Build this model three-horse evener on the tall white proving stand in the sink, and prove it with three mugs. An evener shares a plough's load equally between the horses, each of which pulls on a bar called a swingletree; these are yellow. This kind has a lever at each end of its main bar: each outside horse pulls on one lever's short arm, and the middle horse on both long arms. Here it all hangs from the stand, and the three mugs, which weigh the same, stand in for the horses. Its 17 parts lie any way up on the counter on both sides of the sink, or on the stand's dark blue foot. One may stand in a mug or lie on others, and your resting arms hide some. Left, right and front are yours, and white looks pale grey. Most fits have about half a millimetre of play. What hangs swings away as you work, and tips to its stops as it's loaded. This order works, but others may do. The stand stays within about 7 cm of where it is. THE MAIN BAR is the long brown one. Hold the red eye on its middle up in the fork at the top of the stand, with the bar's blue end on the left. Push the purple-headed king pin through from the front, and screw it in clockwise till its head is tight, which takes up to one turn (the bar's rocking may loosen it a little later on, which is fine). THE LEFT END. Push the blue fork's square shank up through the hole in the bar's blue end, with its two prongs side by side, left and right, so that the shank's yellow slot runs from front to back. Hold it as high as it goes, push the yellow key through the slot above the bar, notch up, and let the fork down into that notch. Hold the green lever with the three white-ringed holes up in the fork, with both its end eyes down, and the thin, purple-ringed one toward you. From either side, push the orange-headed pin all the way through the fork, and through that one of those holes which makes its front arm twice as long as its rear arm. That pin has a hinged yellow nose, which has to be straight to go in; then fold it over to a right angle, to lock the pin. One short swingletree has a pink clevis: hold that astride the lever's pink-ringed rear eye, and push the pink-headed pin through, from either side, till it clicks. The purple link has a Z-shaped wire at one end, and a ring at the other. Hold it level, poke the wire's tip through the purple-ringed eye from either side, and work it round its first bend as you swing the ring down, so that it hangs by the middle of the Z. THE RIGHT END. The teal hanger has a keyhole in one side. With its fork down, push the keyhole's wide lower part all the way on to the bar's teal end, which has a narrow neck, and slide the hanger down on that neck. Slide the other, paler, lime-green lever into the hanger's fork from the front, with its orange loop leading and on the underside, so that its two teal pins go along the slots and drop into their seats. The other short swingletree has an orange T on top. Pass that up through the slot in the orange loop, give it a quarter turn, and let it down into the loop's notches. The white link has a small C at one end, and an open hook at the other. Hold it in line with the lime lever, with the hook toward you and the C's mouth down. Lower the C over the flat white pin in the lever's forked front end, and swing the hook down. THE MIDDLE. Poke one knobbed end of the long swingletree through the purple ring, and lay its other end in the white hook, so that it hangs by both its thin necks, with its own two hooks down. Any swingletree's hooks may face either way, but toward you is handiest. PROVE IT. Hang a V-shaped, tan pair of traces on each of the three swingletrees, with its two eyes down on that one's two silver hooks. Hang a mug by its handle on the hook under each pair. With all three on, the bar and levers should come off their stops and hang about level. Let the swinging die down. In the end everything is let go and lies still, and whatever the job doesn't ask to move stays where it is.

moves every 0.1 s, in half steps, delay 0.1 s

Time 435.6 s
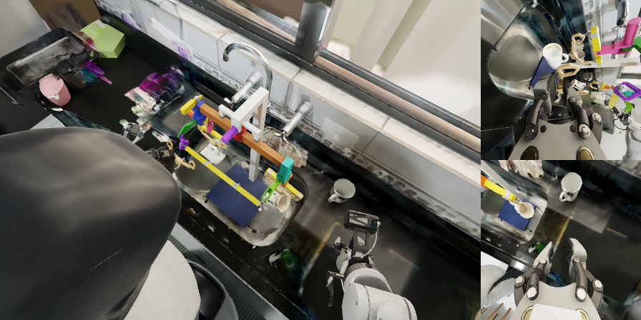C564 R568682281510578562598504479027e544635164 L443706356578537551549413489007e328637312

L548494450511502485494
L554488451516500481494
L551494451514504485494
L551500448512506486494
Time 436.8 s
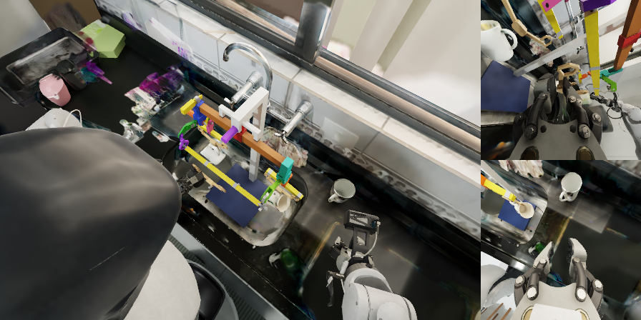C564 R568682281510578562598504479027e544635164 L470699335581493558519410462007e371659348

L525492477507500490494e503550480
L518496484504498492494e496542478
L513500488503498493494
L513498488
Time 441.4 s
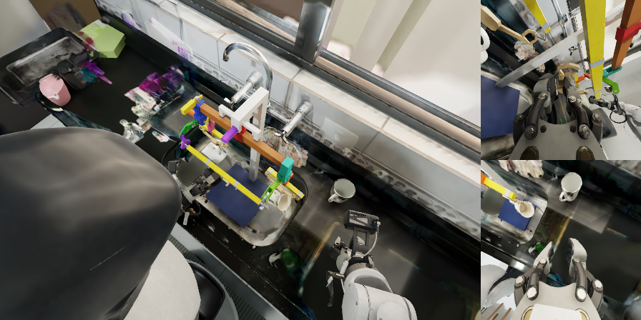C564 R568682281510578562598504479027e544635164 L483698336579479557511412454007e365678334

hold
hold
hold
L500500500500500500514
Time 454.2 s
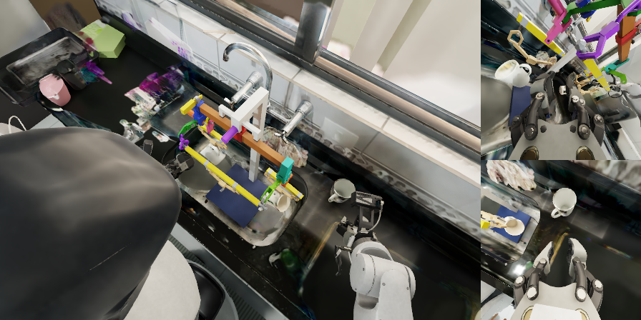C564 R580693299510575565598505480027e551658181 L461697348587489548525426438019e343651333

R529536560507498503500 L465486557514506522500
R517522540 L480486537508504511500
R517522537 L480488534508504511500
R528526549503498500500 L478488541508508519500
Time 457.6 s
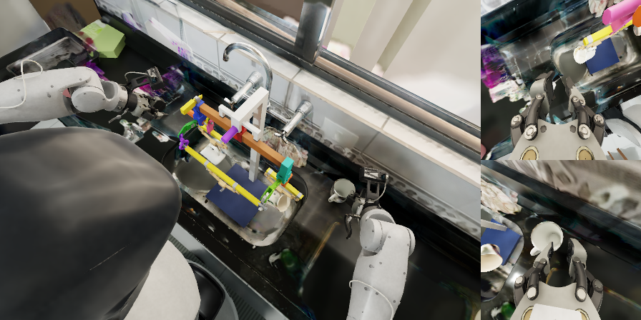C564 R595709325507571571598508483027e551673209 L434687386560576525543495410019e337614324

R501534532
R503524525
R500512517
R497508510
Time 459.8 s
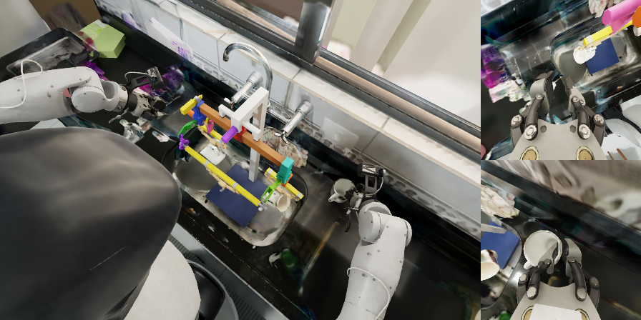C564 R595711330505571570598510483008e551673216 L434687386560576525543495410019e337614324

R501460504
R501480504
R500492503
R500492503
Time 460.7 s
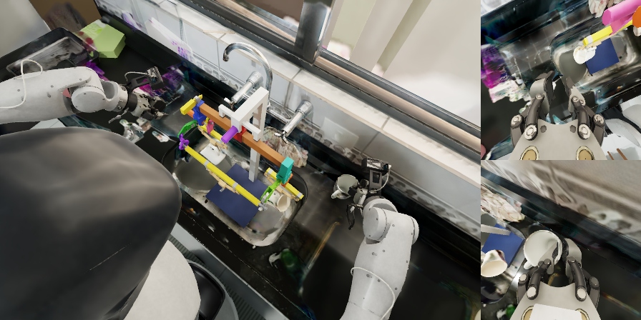C564 R596705330505571571598510483008e552672215 L434687386560576525543495410019e337614324

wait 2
R474502484507502510493
R449506468514502519493
R456516460510502517493
R458520456508502519493
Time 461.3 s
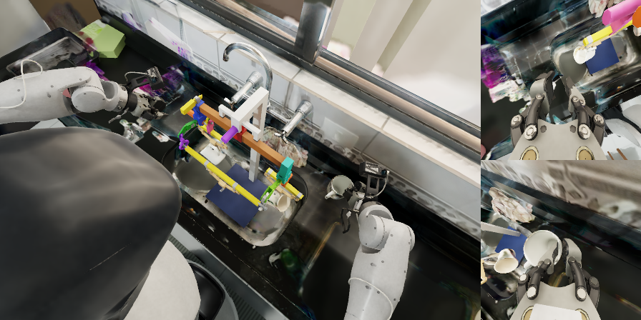C564 R589705327500566575597519483008e551674208 L434687386560576525543495410019e337614324

R447514457514502522493
R456516460511502519493
R455518458510502517493
R448514456514504522493
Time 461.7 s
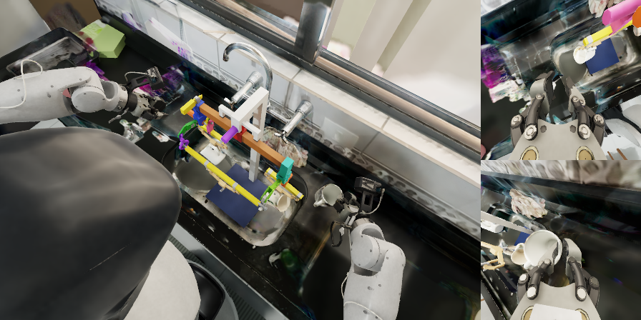C564 R580706320492557582592535485008e548676196 L434687386560576525543495410019e337614324

R453518460508502519493
R455520458508502519493
R447514457514502522493
R451518459510502517493e477500448
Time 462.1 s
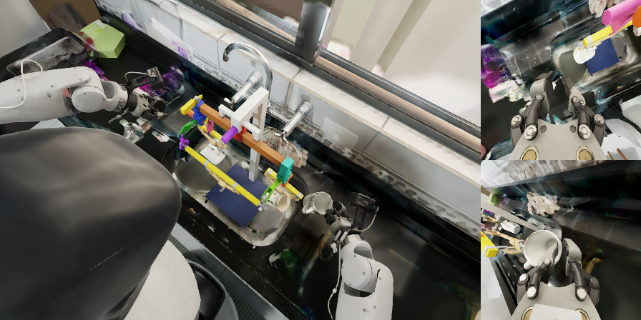C564 R571708313486546587586550487008e545676185 L434687386560576525543495410019e337614324

R451520459508502519493e475498452
R442514458515502524493
R450518462510500520493
R449524463504502519493
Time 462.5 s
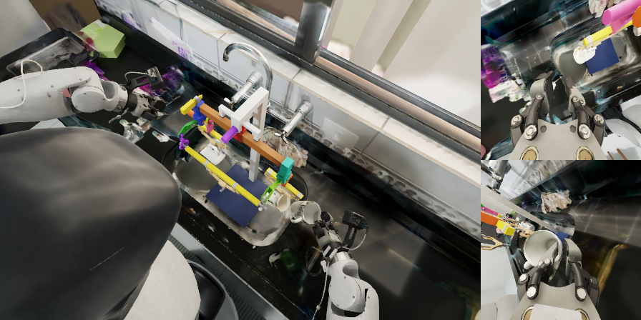C564 R561710305482535592577563492008e541674175 L434687386560576525543495410019e337614324

R443516465505506524493
R453516472502502516493
R452518478495504516493
R446516480494510522493
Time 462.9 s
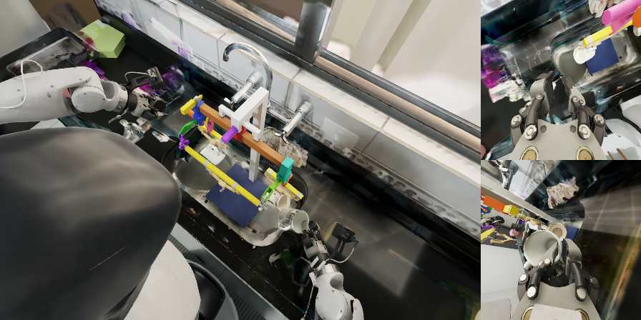C564 R552713300481530593568573490008e538672169 L434687386560576525543495410019e337614324

R433520482486510525493
R435524488478512524493
R438516496478512521493
R437516499478512524493
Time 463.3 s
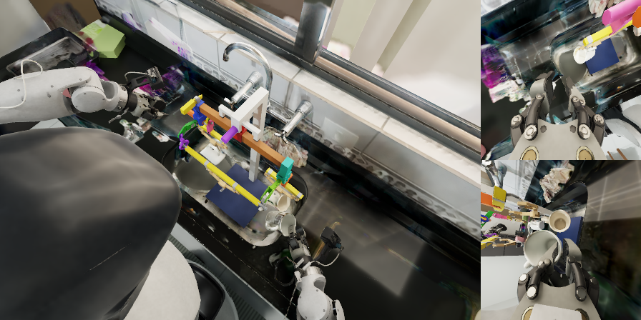C564 R541717297485538591553581475008e537670166 L434687386560576525543495410019e337614324

R436516500476512525493
R437512501478512524493
R438510503479512522493e475548513
R438512503479512522493e470556520
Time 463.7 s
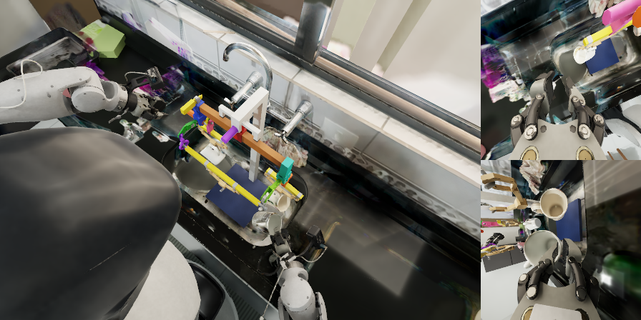C564 R530722296487553584536581454008e534675168 L434687386560576525543495410019e337614324

R435508505479514525493
R436508507479514525493
R434506511482514523493
R434506511482514523493
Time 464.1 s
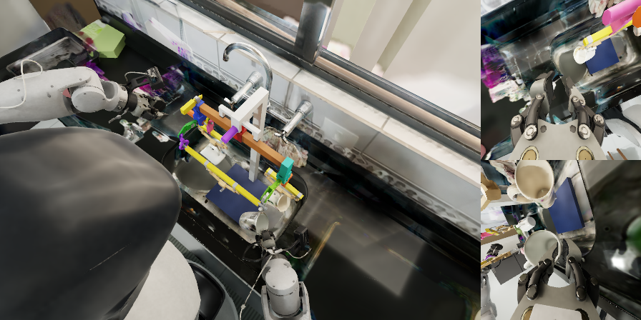C564 R519726295486565574517575437008e529686173 L434687386560576525543495410019e337614324

R425500520486518522493e498532548
R425494530491522519493e520516555
R447498519494512509493
R446492524500512507493
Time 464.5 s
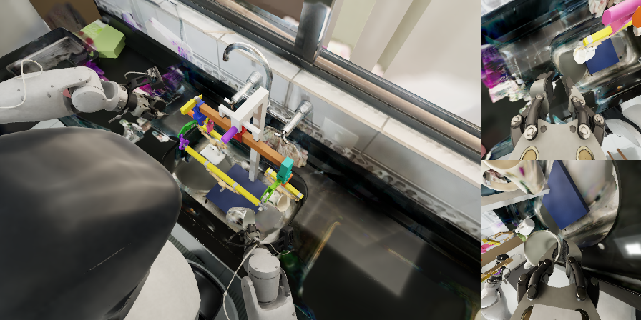C564 R506727298487571570498570429008e526694182 L434687386560576525543495410019e337614324

R439490532501520509493e458544545
R427488533501518512493
R452490520503508508493
R460494517503506508493e485514523
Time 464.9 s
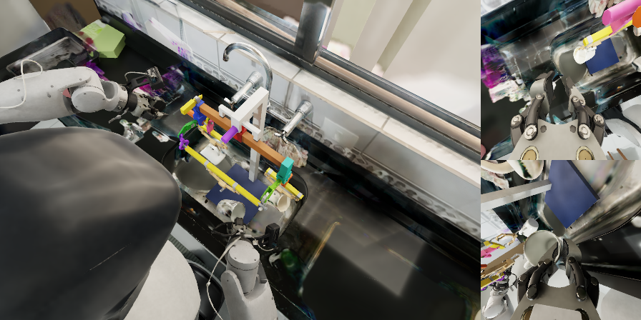C564 R497725303493570571487570429008e519701190 L434687386560576525543495410019e337614324

R467496516501510504493e491512529
R464494519501508504493
R470494517502508503493
R474496512501506504493
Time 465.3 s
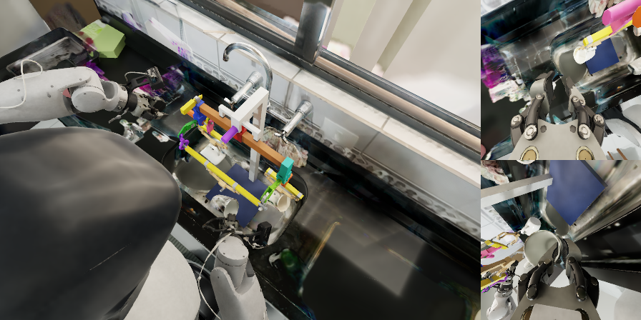C564 R491724306496570572481570431008e516704195 L434687386560576525543495410019e337614324

R476498508501504504493e518496522
R480498507501504504493e532490524
R490500507500504500493
R487500507
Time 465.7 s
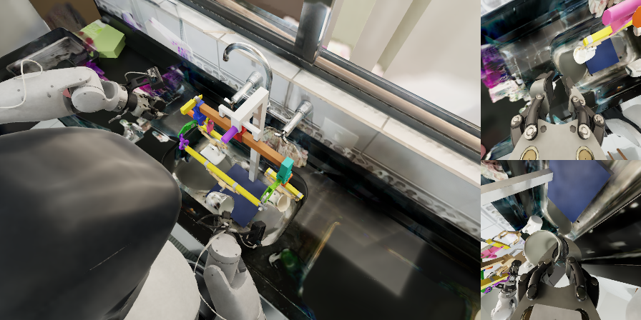C564 R487724307498569572476570432008e517704199 L434687386560576525543495410019e337614324

R483498507501504502493e514496522
R487498507e525490521
R494502502
R500502500
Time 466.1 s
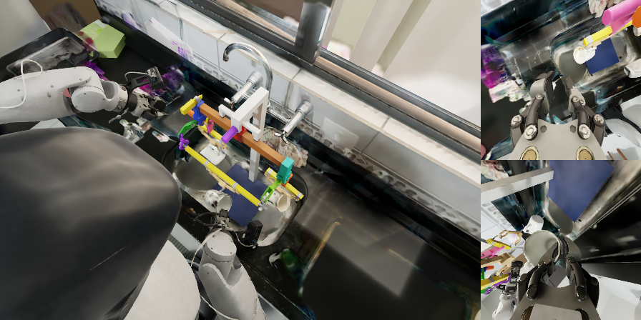C564 R485723308499569573474570433007e519704202 L434687386560576525543495410019e337614324

hold
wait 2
R498502497502506506493
R497502492507514513493
R503502500504510509493
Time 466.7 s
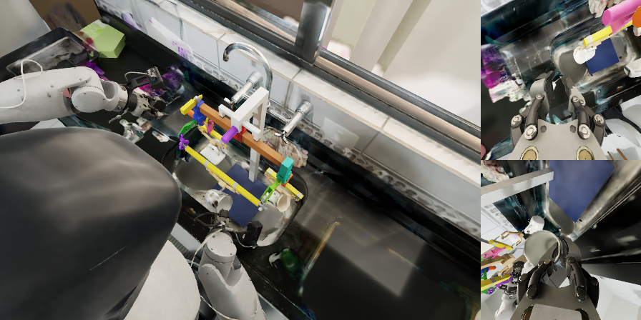C564 R485723308500568574470570435007e519704201 L434687386560576525543495410019e337614324

R509502509
R516498518
R515496521e518492519
R513498518e520492518
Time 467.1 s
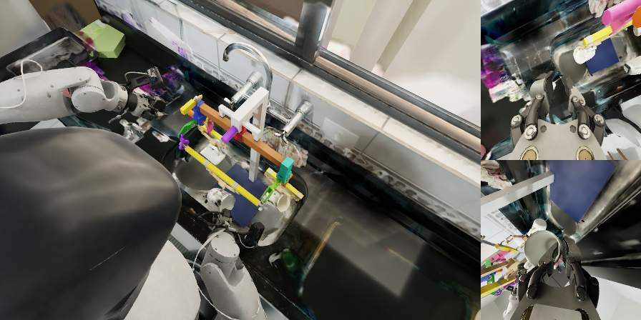C564 R487724310500567574466570437007e519703201 L434687386560576525543495410019e337614324

R513502515
R509504513
R509504513
R509502513
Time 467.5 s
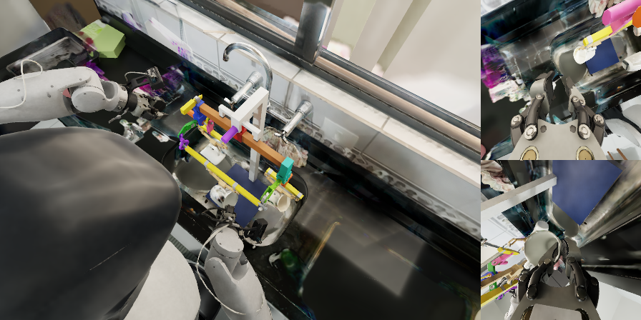C564 R490725313500567574466570437008e522702203 L434687386560576525543495410019e337614324

R507500513
R504500509e514492509
R501504504e514492505
R500510500
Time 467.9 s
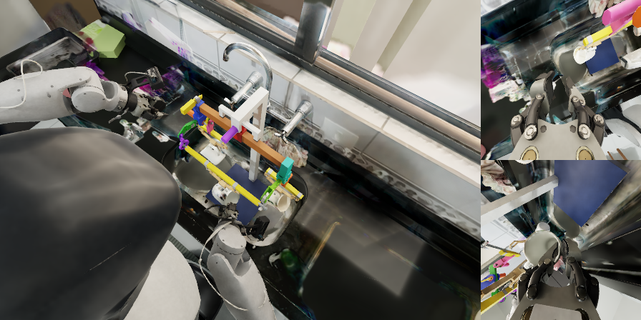C564 R491725315500567574466570437008e523702205 L434687386560576525543495410019e337614324

R499512498
R498508497
R498504497
hold
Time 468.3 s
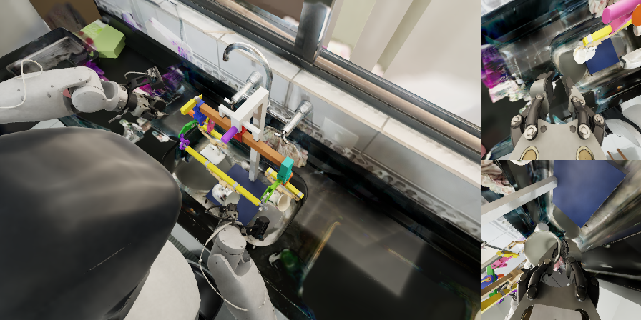C564 R491726315500567574466570437008e524701205 L434687386560576525543495410019e337614324

hold
hold
hold
hold
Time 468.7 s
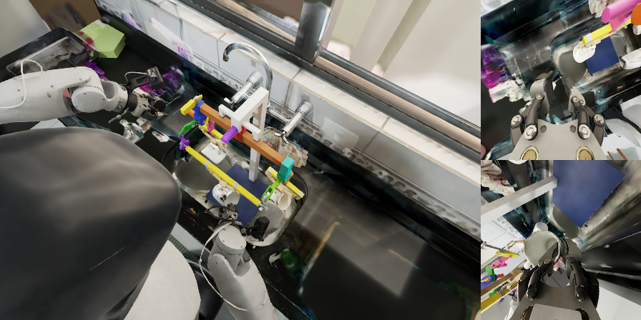C564 R491727315500567574466570437008e524701204 L434687386560576525543495410019e337614324

hold
hold
hold
hold
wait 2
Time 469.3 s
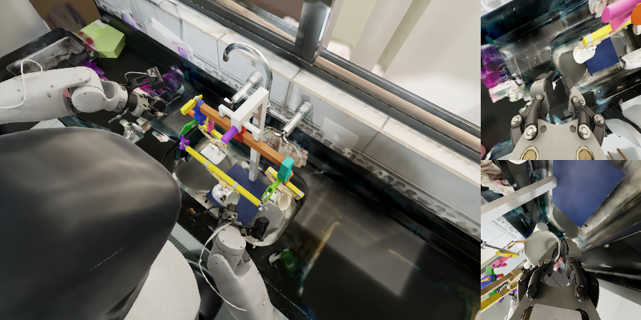C564 R491727314500567574466570437008e524701204 L434687386560576525543495410019e337614324

hold
hold
hold
hold
hold
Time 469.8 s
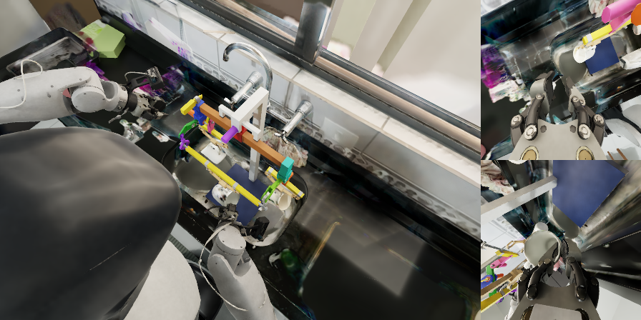C564 R491727314500567574466570437008e524701204 L434687386560576525543495410019e337614324

hold
hold
hold
hold
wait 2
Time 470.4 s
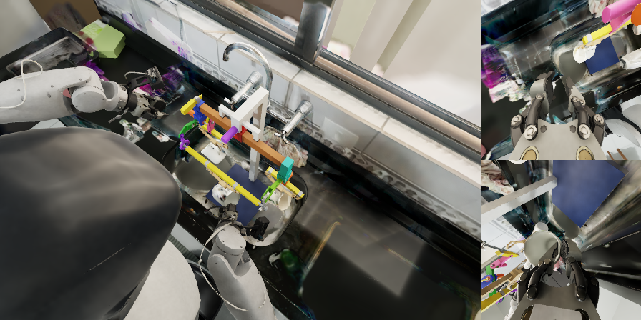C564 R491727314500567574466570437008e524701204 L434687386560576525543495410019e337614324

hold
hold
hold
hold
hold
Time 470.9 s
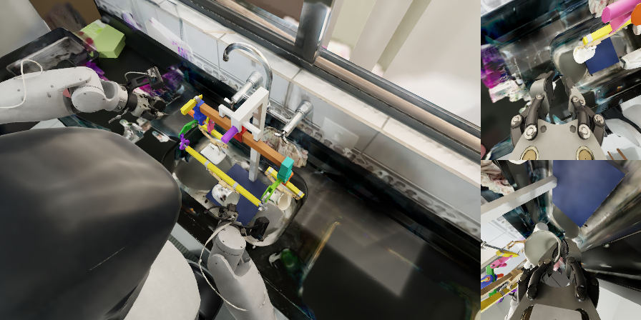C564 R491727314500567574466570437008e524701204 L434687386560576525543495410019e337614324

hold
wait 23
R502510503
R502520506
R504518502
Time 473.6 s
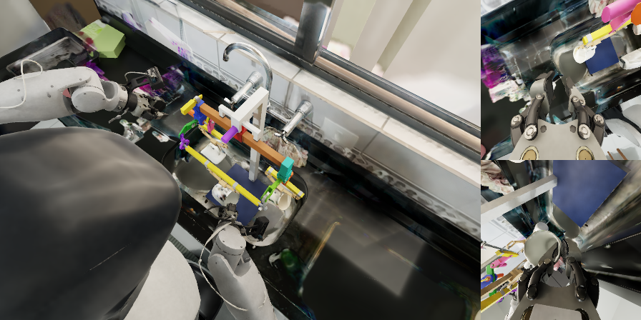C564 R491727315500566575466570437008e524701204 L434687386560576525543495410019e337614324

R503518500
R503518500
R503522500
R502514499
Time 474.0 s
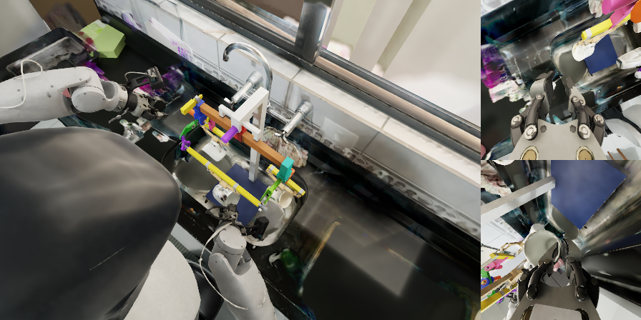C564 R491730316500566575466570437008e524701204 L434687386560576525543495410019e337614324

R502514499
R501514502
R502518499
R500516500
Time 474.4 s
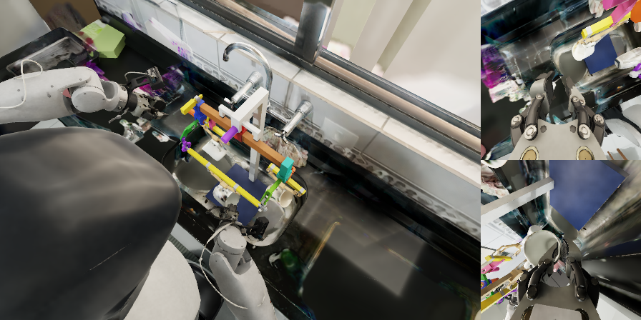C564 R491732316500566575466570437008e524701204 L434687386560576525543495410019e337614324

R502512499
R502508499
R502504499
R502504499
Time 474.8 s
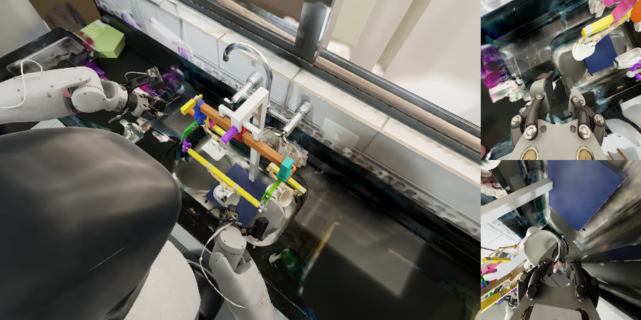C564 R491734316500567575466570437008e524701204 L434687386560576525543495410019e337614324

R502504499
R502504499
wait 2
R499502498499500498514
R499500498499500498507
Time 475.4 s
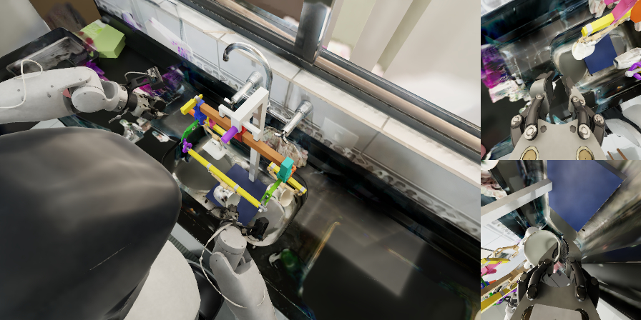C564 R491734316500567574466570437008e524701204 L434687386560576525543495410019e337614324

hold
hold
hold
hold
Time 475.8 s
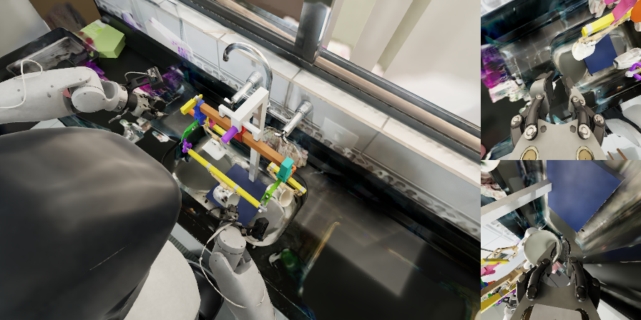C564 R491734316500567574466570437015e524701204 L434687386560576525543495410019e337614324

R498500501500500500513
R500500500500500500513
R500500500500500500509
hold
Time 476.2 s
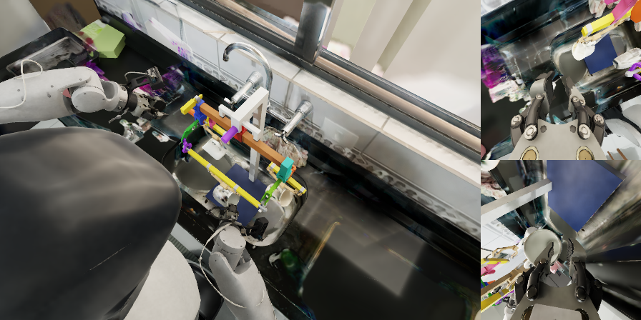C564 R491734316500567574466570437026e524701204 L434687386560576525543495410019e337614324

hold
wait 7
R502490489
R501478477
R501468467
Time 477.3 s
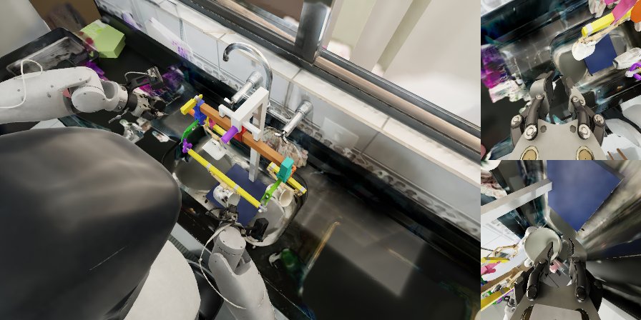C564 R491733315500567574466570437027e524701203 L434687386560576525543495410019e337614324

R500464463
R500462463
R502462462
R501476477
